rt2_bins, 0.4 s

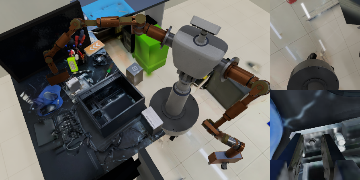R 655 -766 23, 6 13 -99, -91 42 0, 14. L 481 464 88, 13 1 -99, 65 -76 7, 84. Base. Camera 938 176 1285, -41 -31 -86, -60 80 0

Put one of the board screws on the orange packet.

0 128 128 128 128 128 128 255 128 128 128 128 128 128 1 128 128 128
